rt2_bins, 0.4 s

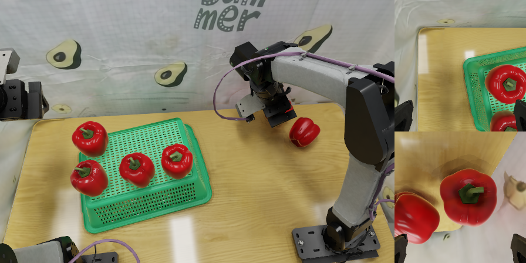R 351 -240 112, 22 -44 -87, 97 20 15, 89. L 276 345 299, 45 -4 -89, -4 -100 2, 89. Camera -103 38 773, 51 -6 -86, -12 -99 0

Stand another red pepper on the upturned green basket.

0 126 125 121 127 131 126 0 128 128 128 128 128 128 0
